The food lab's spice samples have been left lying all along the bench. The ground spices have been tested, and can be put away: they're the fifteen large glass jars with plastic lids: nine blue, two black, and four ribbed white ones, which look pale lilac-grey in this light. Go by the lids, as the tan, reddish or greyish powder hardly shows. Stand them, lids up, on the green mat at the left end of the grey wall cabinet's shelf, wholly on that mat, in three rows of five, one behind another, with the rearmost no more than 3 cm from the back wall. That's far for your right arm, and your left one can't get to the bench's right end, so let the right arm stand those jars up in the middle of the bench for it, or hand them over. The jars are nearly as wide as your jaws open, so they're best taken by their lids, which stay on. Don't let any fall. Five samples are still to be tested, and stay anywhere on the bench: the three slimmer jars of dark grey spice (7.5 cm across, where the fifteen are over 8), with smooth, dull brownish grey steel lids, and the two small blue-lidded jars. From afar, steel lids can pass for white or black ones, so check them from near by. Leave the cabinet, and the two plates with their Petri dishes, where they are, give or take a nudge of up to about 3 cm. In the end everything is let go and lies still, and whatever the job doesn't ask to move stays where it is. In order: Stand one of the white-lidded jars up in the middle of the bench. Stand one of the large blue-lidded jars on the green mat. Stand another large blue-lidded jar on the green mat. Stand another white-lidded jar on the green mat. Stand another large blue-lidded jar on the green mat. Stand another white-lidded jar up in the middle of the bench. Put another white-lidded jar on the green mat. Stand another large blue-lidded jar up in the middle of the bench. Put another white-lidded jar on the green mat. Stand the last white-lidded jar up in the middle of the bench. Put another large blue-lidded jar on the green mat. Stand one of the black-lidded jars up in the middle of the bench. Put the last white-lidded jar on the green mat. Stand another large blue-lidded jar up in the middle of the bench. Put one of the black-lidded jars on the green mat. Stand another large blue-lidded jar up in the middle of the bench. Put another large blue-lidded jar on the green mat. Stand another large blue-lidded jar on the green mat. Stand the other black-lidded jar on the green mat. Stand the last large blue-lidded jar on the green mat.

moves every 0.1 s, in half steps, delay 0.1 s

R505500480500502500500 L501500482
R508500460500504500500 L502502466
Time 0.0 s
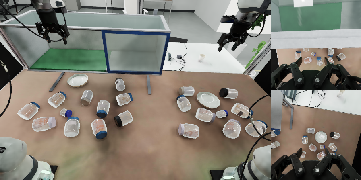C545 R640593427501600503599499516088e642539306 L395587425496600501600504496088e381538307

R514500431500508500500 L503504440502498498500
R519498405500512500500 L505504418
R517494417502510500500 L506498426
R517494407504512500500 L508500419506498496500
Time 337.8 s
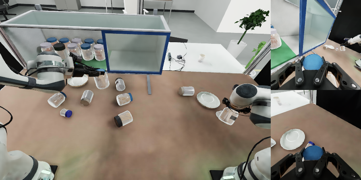C545 R668668379549580535569489428069e650536273 L451623415578537550560476424069e366536293

R427468528516488493490 L435436514500482494490
R423468528516488493490 L435432512502480494490
R420468530516486495490 L431432514502480494490
R408468533518486495490 L423430516502478494490
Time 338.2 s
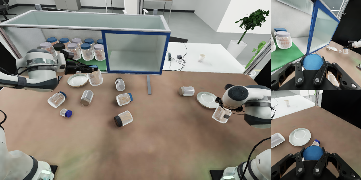C545 R657667382548577541573490433069e648536274 L440618417574537556566476429069e361537287

R426470530516488495490 L437436514502480492490
R422470532516488495490 L433436516504480492490
R416472535516488495490 L429436516504478494490
R402472539516486495490 L417434521506476494490
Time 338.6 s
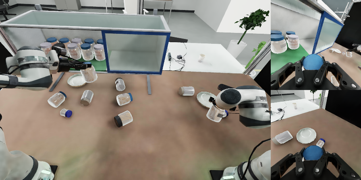C545 R646665384547574548577491437069e647536274 L431614419569536562571477434069e357538283

R418476537514488497490 L433438518506480494490
R412480537514488497490 L431438518508478494490e486508457
R408484539514488497490 L427438520508476494490e492508458
R396486542514486497490 L417436525510472495490
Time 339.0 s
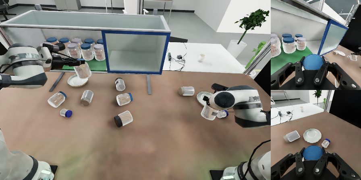C545 R635662386545571555581493442069e646536275 L420610422564534569577478440069e355539279

R410492539512488497490 L433442520510476495490
R406494539512488497490 L431440522512476495490
R402494539514486497490 L427438526512474495490
R388492540516484497490 L416434531514472497490
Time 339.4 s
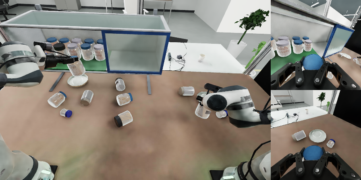C545 R623661388542567561585495447069e643535278 L408607425556532577583481448069e355540275

R404492537514486497490 L432436530512476497490
R400492538516484497490 L428436532514474497490
R396494540516484497490 L424436534514474497490
R386492540518482497490 L414436539514470499490
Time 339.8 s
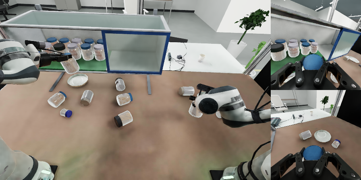C545 R613661390540564566587495451069e640535282 L399603427549529582587484454069e356540273

R402494537516484497490 L430442534510476499490e528494492
R396496536516484497490 L428448536508476500490e532492498
R390498536516482499490 L424452540508474502490
R378498537518480499490 L414456547508472502490
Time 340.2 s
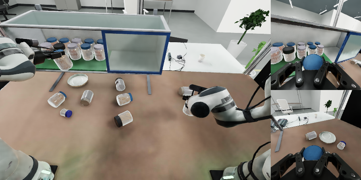C545 R602660392537559571590495457069e636536287 L389600429540526588592487462069e359539271

R396498532516482499490 L432462546506478502490
R394500532516482499490 L429468550504478502490
R388502532516482499490 L425472554502476504490
R376500533518480501490 L413474559502474504490
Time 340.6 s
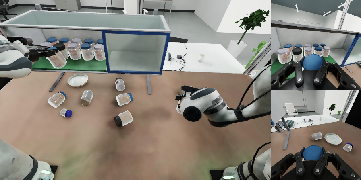C545 R591660395533555577593496463069e631537292 L378598432532524591595490469069e361539271

R391502528516484501490 L427476554502478504490
R387504526516482501490 L423482554500478504490
R383506526516482501490 L417486555498478504490
R373504529518480503490 L407488557498476504490
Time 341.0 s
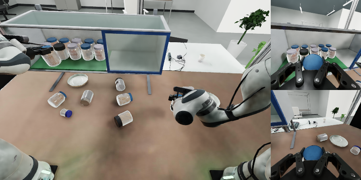C545 R579660397529550582595496469069e626538297 L368598436524526594597493477069e364538275

R391504524516482503490 L423486552498478502490
R387508522516482503490 L421490554496478504490
R383510522516482503490 L419494555494478504490
R373508523518480503490 L409498559494478504490
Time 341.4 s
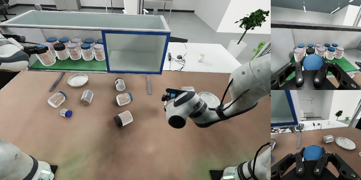C545 R568660399524544587597496475069e620541302 L358600440517528594599495484069e366537280

R389508518514482505490 L425496552496482504490e528494565
R387516518514482505490 L423500558494482504490e530494574
R383520518516482505490 L423506564492482504490
R373522519518480505490 L422508572492482502490
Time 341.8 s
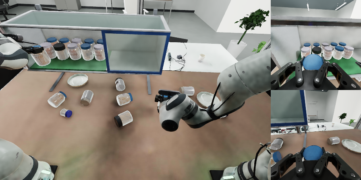C545 R556661401518539590598497482069e614544307 L347603444509532594600499491069e368536287

R391520516514484505490 L440504565494484500490
R399528514512484505490e449546553 L446508569494486500490
R409532513512486505490e455546551 L452508571496488500490
R414532511512486507490 L454506569498488500490
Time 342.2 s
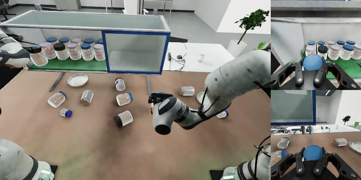C545 R544664402512533594599496488069e608549313 L339607451503536593600501496069e371536297

R422532510508488508490 L456504567498488498490
R434526510506490508490 L465498558500490498490
R444522509506490508490 L473494556502492498490
R450520507506492508490 L481490551504494496490
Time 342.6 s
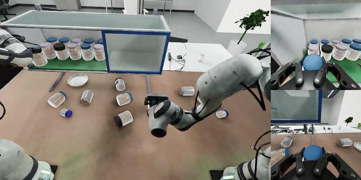C545 R540668404510532594599496490069e604553316 L335611455501538592600502498069e372537303

R454520503506492508490 L485488549504494496490
R454522501506492508490 L485486547504494496490
R454522499504492508490 L484486545504494496490
R454522499504492508490 L486486545506494496490
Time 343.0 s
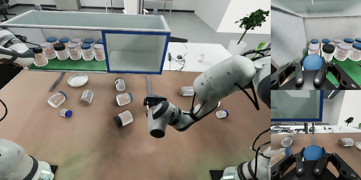C545 R539670404510531594599496491069e603555318 L335612458500539592600502499069e373538307

R454520499506492508490 L486488545506494496490
R456514498506492508490 L486486541506494496490
R458510498506492508490 L488482537506494494490
R460506498504492508490 L488478533506492494490
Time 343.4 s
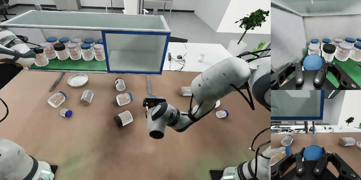C545 R538672404510531595600496491069e602556319 L334614459500539592600503498069e373538309

R460504498504492508490 L490476531506492494490
R462502498504492508490 L490474529506494494490
R462502498504492508490 L490476529506494494490
R468504498502494506490 L489480525506494496490
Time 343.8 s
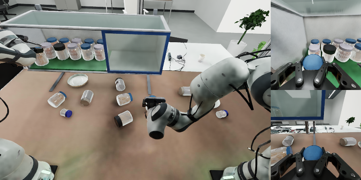C545 R536672404507530595600498493069e601557319 L334612461500538592600501499069e374539311

R480506497 L493490518504496498490
R490504499 L497498510
hold
hold
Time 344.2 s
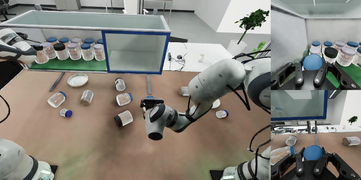C545 R533673404505530595600500495069e600558320 L333611464499537593600500502069e374539312

R502496502 L502498496
R502496500 L502496496
R502496500 L504496496
R502498500 L504496496
L504496496
R502498500 L504496496
L504496496
L504496496
L504496496
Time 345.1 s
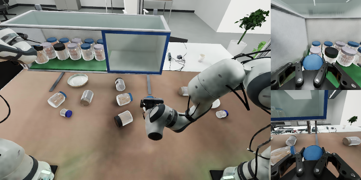C545 R533673404505529595600500495069e600558320 L332611464499537593600500502069e374539313

L504496496
L504496496
L504496496
L504498496
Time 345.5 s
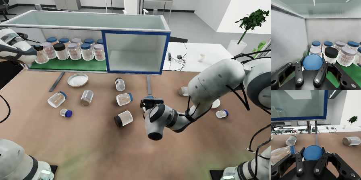C545 R533673404505529595600500495069e600558320 L332611464499536593600500501069e374539313

L504500496
L504504496
L504504496
L502504496
L502504496
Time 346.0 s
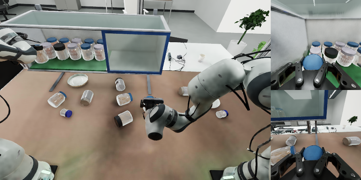C545 R533673404505529595600500495069e600558320 L333611464499536593600500501069e374539312

hold
hold
hold
hold
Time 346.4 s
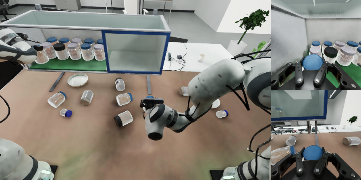C545 R533673404505529595600500494069e600558320 L333611463499536593600500501069e374539312

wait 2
R502500498 L501502512
R502504498 L501504522
R502514498 L499512526
R502522498 L498522530
R502522498 L494522528
R500526500 L491528527
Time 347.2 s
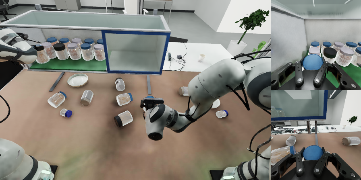C545 R534674404505530595600499495069e600558320 L334611464500536593600499500069e374539312

R498530500 L489530525
R498536502 L487530525
R496536502 L487528523
R496538504e486530529 L487528523
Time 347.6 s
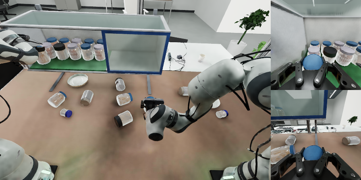C545 R534675403505530595600499495069e600559321 L335614464500536593600499500069e374540314

R494540504e486532531 L487530521
R494536504 L487526521
R494532504 L487522519
R490526503502502506490 L487518519
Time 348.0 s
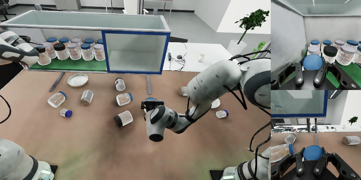C545 R535677403505530595600498495069e599560322 L334615465500536593600500500069e374540315

R488522503502502506490 L487516519
R488520503 L489514519
R490516505 L489514519
R494510504 L489514519
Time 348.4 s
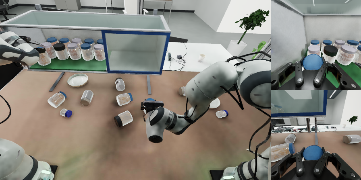C545 R534680403505529596600500495069e598562324 L334616465500536593600499500069e375540316

R498504504 L489510517
L491504513
R504504498 L494500506
R504504496
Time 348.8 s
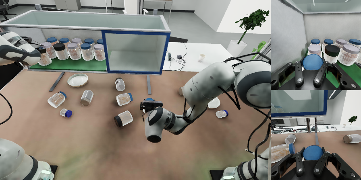C545 R533680404506528596600500494069e598563324 L333617467499536593600501501069e375541318

R504504496 L498498496
R504504496 L498498494
R504504496 L498498494
R504504496 L500498494
R504504496 L502498496
